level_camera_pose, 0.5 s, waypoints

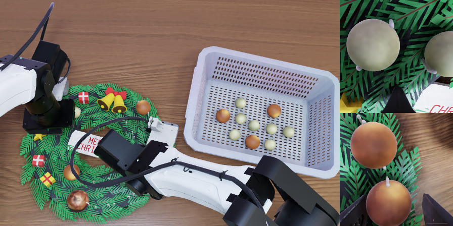R 65 792 239, 22 86 45, 96 -13 -23, 48. L -166 803 302, 11 99 -4, 99 -11 6, 0. Camera 833, 10 91 41, 99 -11 0
R516698310522586545596487477048 L458701326511599496599489506000

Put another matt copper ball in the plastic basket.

R515699311519587546597490478035 L458704325510599496599490506000
